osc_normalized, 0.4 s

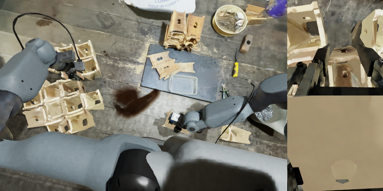R 172 -5 31, 0 3 -100, 99 -16 -1, 82. L 298 606 233, 6 -16 -99, -92 -40 1, 43. Camera 86 226 1069, 21 2 -98, 21 -98 3

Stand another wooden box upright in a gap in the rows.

[0.054, 0.160, 0.293, 0.153, 0.050, 0.022, 0.19, 0.029, -0.331, 0.084, -0.068, 0.089, -0.066, 0.13]
